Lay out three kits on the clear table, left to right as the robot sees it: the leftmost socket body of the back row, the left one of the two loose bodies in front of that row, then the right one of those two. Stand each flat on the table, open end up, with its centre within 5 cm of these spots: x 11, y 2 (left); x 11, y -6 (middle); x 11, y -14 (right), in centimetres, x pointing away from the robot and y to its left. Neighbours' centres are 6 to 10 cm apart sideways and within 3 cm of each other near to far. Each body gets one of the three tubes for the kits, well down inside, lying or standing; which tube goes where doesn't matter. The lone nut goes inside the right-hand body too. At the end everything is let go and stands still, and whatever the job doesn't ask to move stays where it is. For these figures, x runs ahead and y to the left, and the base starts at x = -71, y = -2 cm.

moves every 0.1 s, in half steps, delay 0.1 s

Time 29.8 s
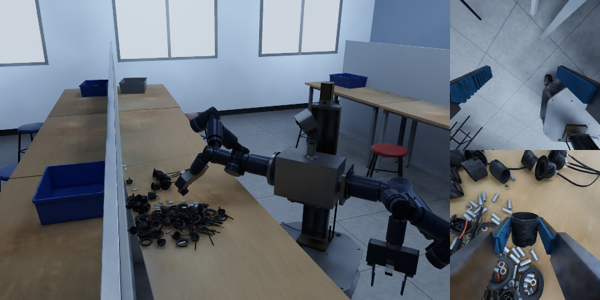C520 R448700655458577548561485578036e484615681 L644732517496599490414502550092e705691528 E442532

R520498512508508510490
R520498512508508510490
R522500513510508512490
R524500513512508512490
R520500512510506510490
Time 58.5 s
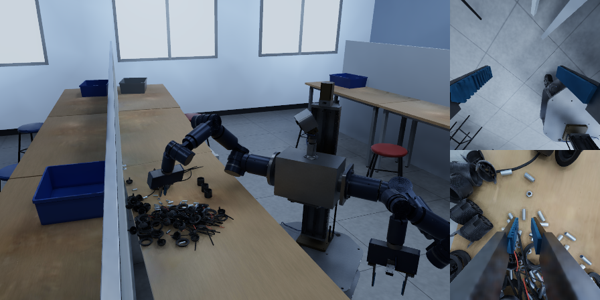C520 R424704649477590537583498556019e485620672 L645732517496599490413502550092e705691529 E442532

hold
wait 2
R496510504
R494522506500502500500
R494526506
R494524508
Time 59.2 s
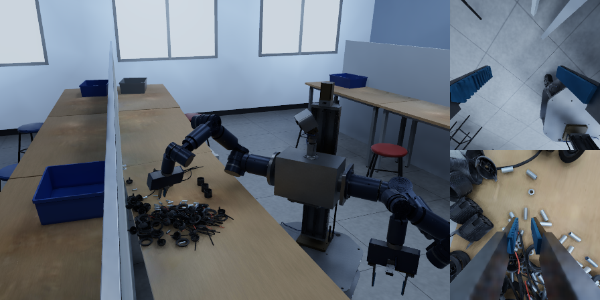C520 R423707649476590536583499556019e484620671 L645732517496599490413502550092e705691529 E442532

R494524508
R494524510
R494524510
R494522510
R494520510
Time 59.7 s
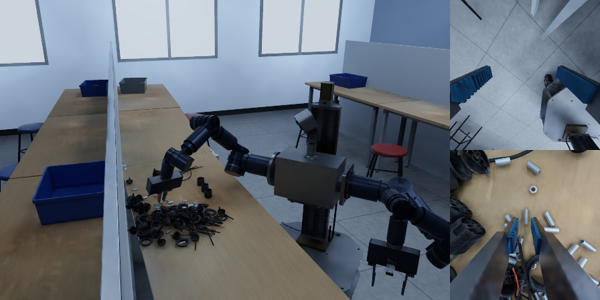C520 R422714651477590536583499556019e483621672 L645732517496599490413502550092e705691529 E442532

R496512506
R498506502
R500504502498502500488
R500502502498500500488
hold
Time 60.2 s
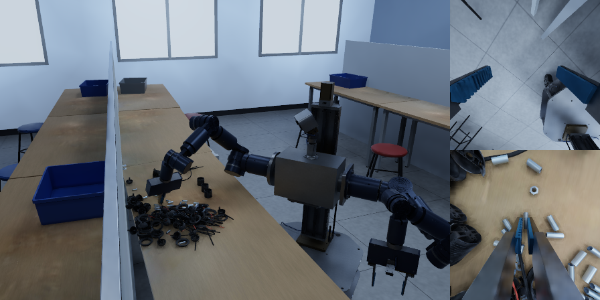C520 R421716653476590536584500555006e482621672 L645732517496599490413502550092e705691529 E442532

hold
hold
hold
R500490498
R500480498
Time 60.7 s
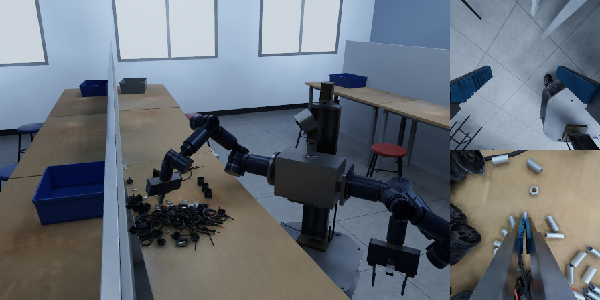C520 R421716653476590536583500555004e482621672 L645732517496599490413502550092e705691529 E442532

R500476500
R500474500
R504474500500496494500
R506476502498492488500
R508478504495486480500
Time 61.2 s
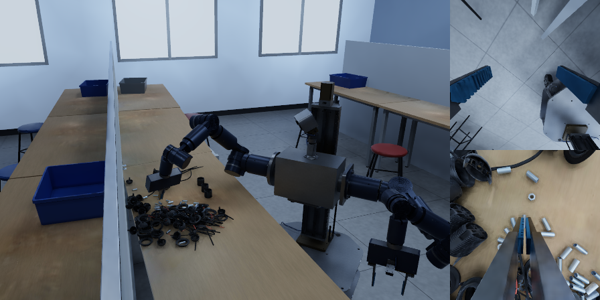C520 R421710653478591536582497557003e482620674 L645732517496599490413502550092e705691529 E442532

R512478502493480476500
R508488502496488488500
hold
hold
hold
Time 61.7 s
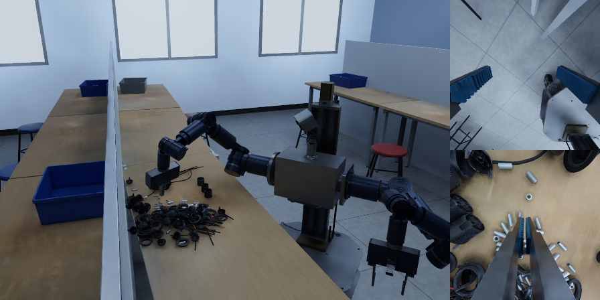C520 R423707654486594531575490566003e478619679 L645732517496599490413502550092e705691529 E442532

hold
R498506498498504502516
R498510496498506502516
R498510496498506502500
R498510498496506504500
R498510498
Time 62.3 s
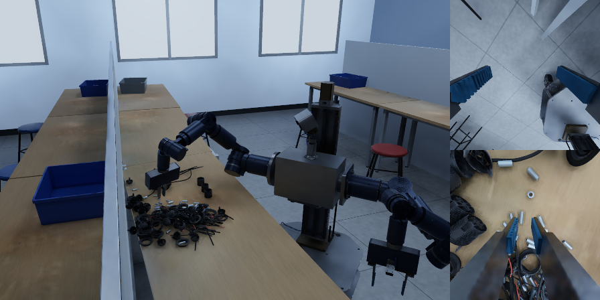C520 R422708653485594530578492563019e478619679 L645732517496599490413502550092e705691529 E442532

R498508498498504502500
R498506498
R500504498500502502500
R500506498498504502500
R498506498
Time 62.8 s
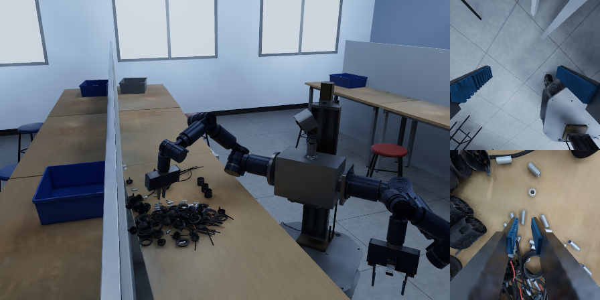C520 R422710652484595528580495560019e478619679 L645732517496599490413502550092e705691529 E442532

R498504500500502502500
R500504500
R500504498498502500500e492500508
R498504498e492500508
R498504500500502502500
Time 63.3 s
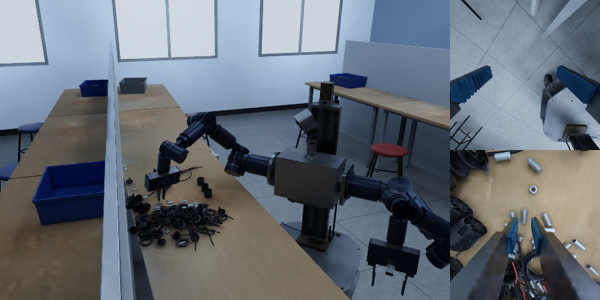C520 R422712651484595527581497558019e478619680 L645732517496599490413502550092e705691529 E442532

R500504500
R500504498498502502500
R500504498
R500504500500502500500
R498504500
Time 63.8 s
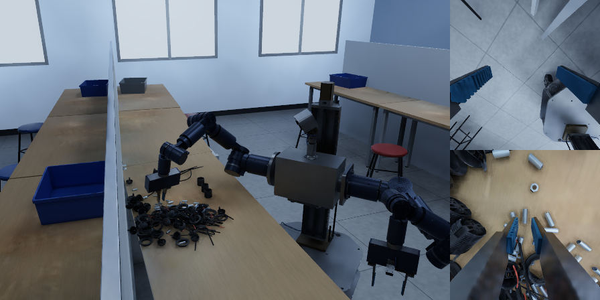C520 R421713651483595527582498557019e478619679 L645732517496599490413502550092e705691529 E442532

R498504498500502502500
hold
hold
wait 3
R500502504490502494500
R498502508480502487500
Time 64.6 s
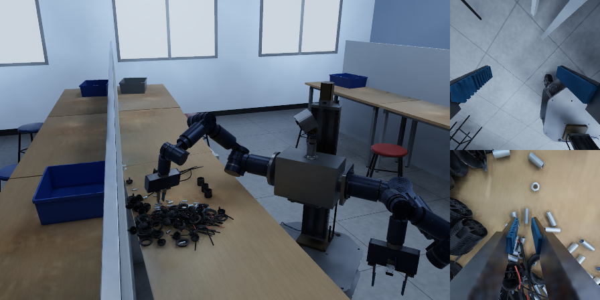C520 R421714651484595526583499555019e477619680 L645732517496599490413502550092e705691529 E442532

R498500508482500487500
R498502506484500490500
R498502508484502490500
R498500508484502492500
R498500504486500494500
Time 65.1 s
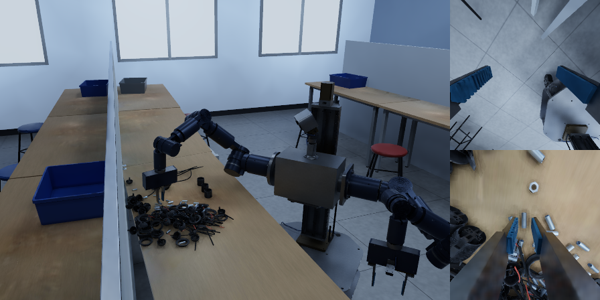C520 R420715653494599511584499554019e471619692 L645732517496599490413502550092e705691529 E442532

R498500504488500494500e475508539
R498500504490502492500e475510539
R498500504492500492500
R500500504492500494500
R500500504492502496500
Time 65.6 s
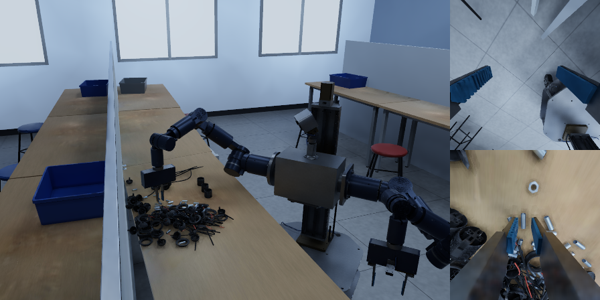C520 R420715654501600501584499555019e466621701 L645732517496599490413502550092e705691529 E442532

R498500504490500496500
R498500502494500496500
R500500502496500496500
R500500502492500496500
R498500504492502496500e485512532
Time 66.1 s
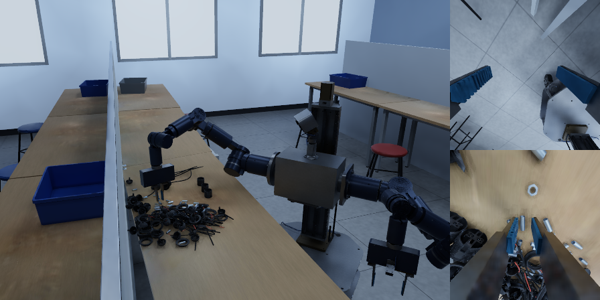C520 R420715655505600494584499554019e464622706 L645732517496599490414502550092e705691528 E442532

R498500504492500496500e483514532
R498500504490500494500
R500500504492500494500
R500500504494500496500
hold
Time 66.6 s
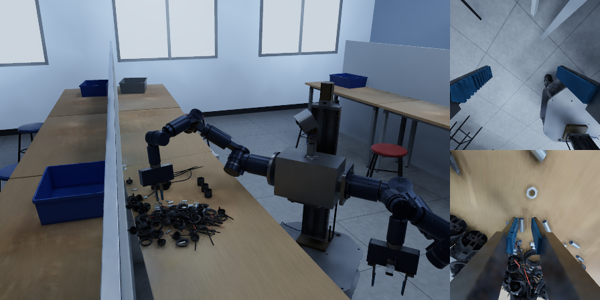C520 R420715656510599487584499554019e461625713 L645732517496599490414502550092e705691528 E442532

hold
hold
hold
R498508496
R498518494498496500500
R500514496
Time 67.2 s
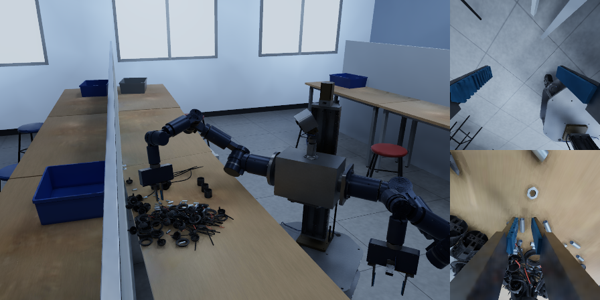C520 R419716656510598485584499555019e460625714 L645732517496599490414502550092e705691528 E442532

R500508498
R500504500500500500487
R500500500500500500487
hold
hold
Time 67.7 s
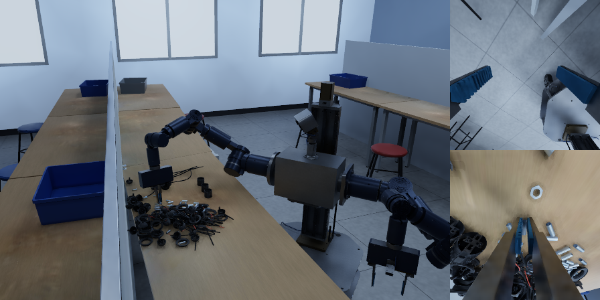C520 R419718655510598485583500556007e460626714 L645732517496599490414502550092e705691528 E442532

hold
R500490500
R500480502
R500476500
R500474498
R502474500502494502500
R504476502502486504500
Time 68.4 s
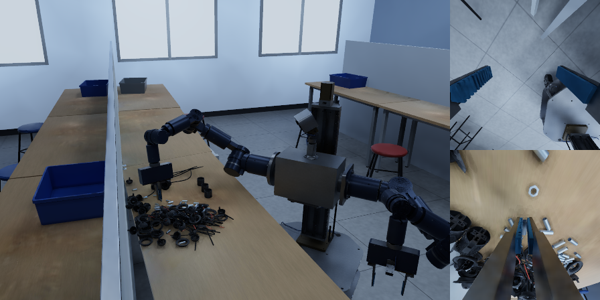C520 R420713656511598486583499556007e461625713 L645732517496599490414502550092e705691528 E442532

R508476502504476508500
R510476504508470512500
R506486502504484508500
R502496500
hold
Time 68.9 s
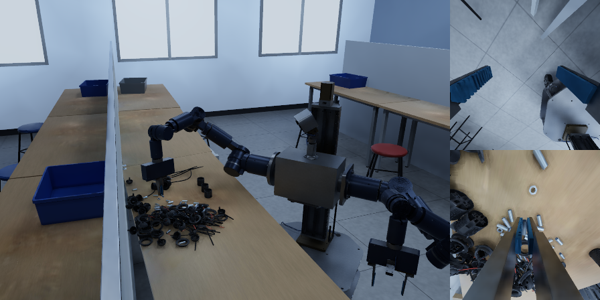C520 R421708656506599490571503570007e464622713 L645732517496599490414502550092e705691528 E442532

hold
hold
R508496494500498500500e504496496
R536484483502492502500e518484498
R573468474504484506500e538470503
R601460473506476510500e558458508
